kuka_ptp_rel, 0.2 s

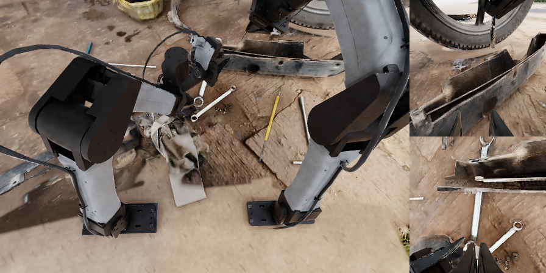R joints 4 121 129 -70 -19 21, 494 -146 253, 42 36 -83, -11 -89 -44, 5. L joints -27 123 61 58 25 2, 467 -77 173, 62 -79 -6, -79 -62 0, 24. Camera 55 1 598, 33 -3 -94, -3 -100 2

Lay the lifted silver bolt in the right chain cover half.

R: PTP_REL {A1 -0.13, A2 0.04, A3 -1.46, A4 2.11, A5 0.31, A6 4.49}
R: GRIP(0.0)
L: PTP_REL {A1 4.43, A2 -2.44, A3 -0.38, A4 -6.74, A5 5.26, A6 3.89}
L: GRIP(23.7)
